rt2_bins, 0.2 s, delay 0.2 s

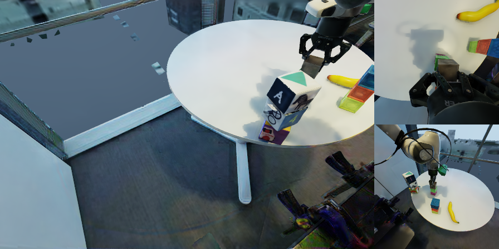R 541 -225 148, -3 0 -100, -95 -30 3, 49. Camera 275 413 539, 56 -27 -78, -50 -86 -6

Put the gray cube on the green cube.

0 128 128 128 127 127 128 231
